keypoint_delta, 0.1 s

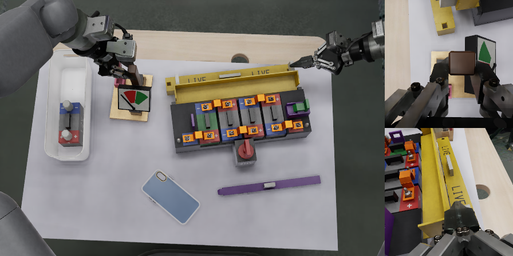R 251 1127 468, -85 52 -3, -3 1 100, 0. L -142 1091 432, 43 90 -5, -10 0 -100, 22. Camera 1230, 0 97 26, 100 0 0

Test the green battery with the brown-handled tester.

R500500500500500500500500500 L500500500498500478503500522
